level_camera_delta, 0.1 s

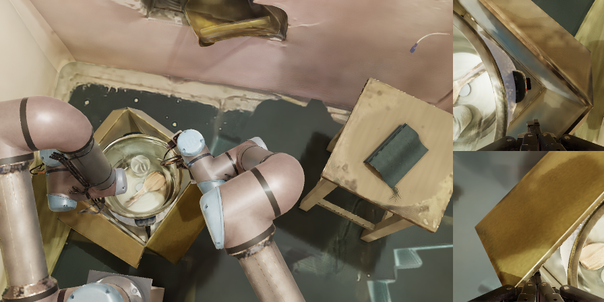R -100 1716 378, 0 100 0, -99 0 -15, 0. L -479 1717 351, 0 100 1, -99 0 -15, 0. Camera 1369, 0 97 24, 100 0 0

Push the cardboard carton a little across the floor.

R530502464500521500500 L527503533500521500501
